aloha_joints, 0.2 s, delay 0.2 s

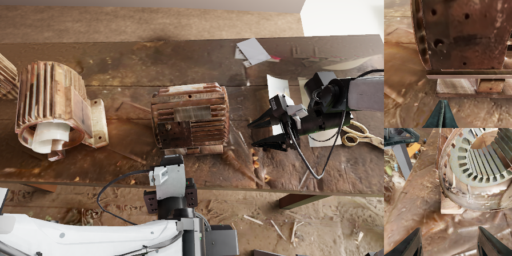R joints 8 114 63 -46 -69 -94, 288 -109 74, -18 92 -36, 98 17 -5, 49. L joints -82 105 53 -56 -65 -105, 184 89 80, 88 25 -41, 24 -97 -7, 0. Camera 52 -1 554, 45 9 -89, 10 -99 -5
[-1.435, 1.839, 0.933, -0.969, -1.129, -1.825, 0.00, 0.144, 1.992, 1.106, -0.797, -1.206, -1.637, 0.50]

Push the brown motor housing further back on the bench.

[-1.440, 1.848, 0.964, -0.979, -1.165, -1.868, 0.00, 0.148, 1.999, 1.113, -0.792, -1.254, -1.671, 0.49]
